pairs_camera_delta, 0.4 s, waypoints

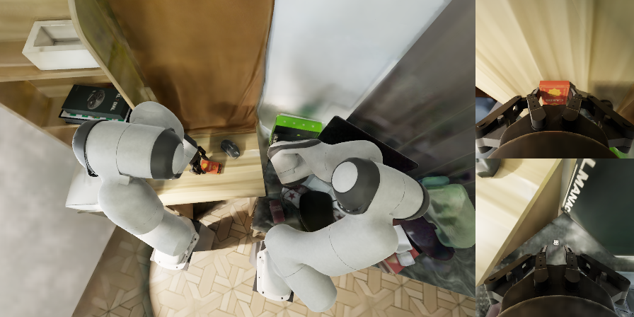R 233 46 1128, -20 10 97, 82 -52 23, 35. L -168 37 1107, 43 42 80, 17 -91 38, 60. Camera 1055, 1 -39 -92

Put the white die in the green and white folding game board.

R: position x=-3 y=+0 z=+11 rotation rx=+0.0 ry=+0.2 rz=+0.6 grip=+1 | L: grip=+14
